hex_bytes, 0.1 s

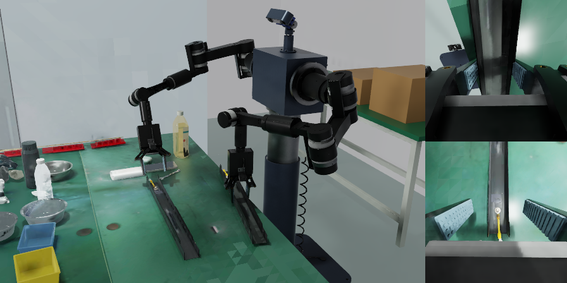R -242 783 1760, 17 86 -47, -94 0 -33, 83. L 107 835 1626, 1 100 1, -99 1 -17, 52. Camera 859, 0 34 94, 100 0 0

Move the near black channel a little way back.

8008008008008008000077F67FB7BB8008008007BC
